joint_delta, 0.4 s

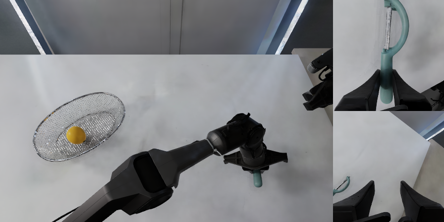R joints -14 85 -73 16 53 -57, 375 -357 245, 55 5 -83, 47 -84 26, 46. L joints -64 147 -134 -17 64 -51, 236 -235 48, -7 -37 -93, -12 -92 38, 21. Camera -22 32 714, 57 1 -82, 1 -100 0

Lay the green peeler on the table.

R500500500500500500501 L497512508498468508479
